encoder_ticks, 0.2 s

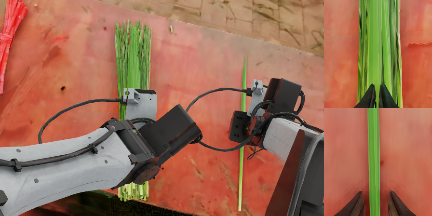R joints -8 108 56 -8 -4 -8, 418 -223 14, 50 1 -87, 3 -100 1, 26. L joints -42 89 50 -28 -31 -49, 302 22 83, 59 15 -79, 23 -97 -2, 7. Camera 4 -9 718, 51 -2 -86, 19 -97 13
1960,3278,2686,1955,1999,1954,26,1568,3066,2616,1734,1700,1495,7

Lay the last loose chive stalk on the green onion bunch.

1960,3286,2689,1948,1994,1956,7,1568,3066,2616,1734,1700,1495,5
